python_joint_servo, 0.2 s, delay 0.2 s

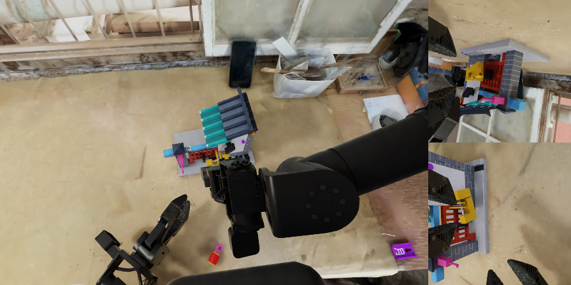R joints -109 -36 106 -143 24 14 78, 346 -6 140, 45 11 -89, -13 99 6, 28. L joints 44 66 -28 -147 118 -24 -17, 282 78 81, 79 -61 -10, 17 5 98, 45. Camera 164 16 718, 40 -3 -91, -7 -100 0
right.servo_j([-1.902, -0.635, 1.843, -2.494, 0.423, 0.253, 1.353])
right.gripper.move(0.028)
left.servo_j([0.761, 1.159, -0.488, -2.560, 2.065, -0.427, -0.297])
left.gripper.move(0.045)

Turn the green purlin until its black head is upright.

right.servo_j([-1.811, -1.238, 1.834, -2.497, 0.506, -0.113, 0.801])
right.gripper.move(0.024)
left.gripper.move(0.046)
